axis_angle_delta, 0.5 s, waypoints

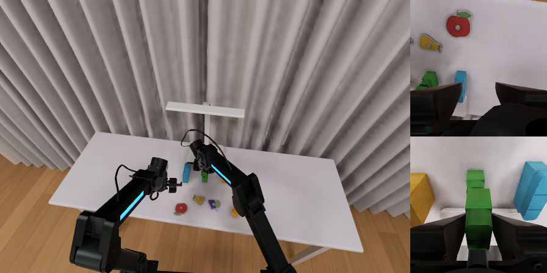R 464 48 95, 32 2 -95, 2 100 3, 29. L 317 211 159, 36 -5 -93, -4 100 -7, 48. Camera -80 12 983, 65 4 -76, 7 -100 1

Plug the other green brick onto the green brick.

right position: 0.3 -0.3 0.0; rotation: -0.78 -0.55 -0.30 1.7; gripper: 0.0
left position: 0.0 0.0 0.0; gripper: 4.8
